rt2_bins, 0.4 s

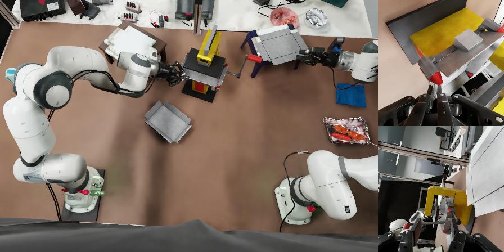R 629 -506 284, 22 97 -14, 14 -17 -98, 52. L 528 45 182, 9 -86 -49, 78 -25 58, 10. Camera -145 14 1286, 35 0 -94, 5 -100 2

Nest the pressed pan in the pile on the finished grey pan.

0 149 83 117 113 149 152 106 128 128 128 129 130 128 255
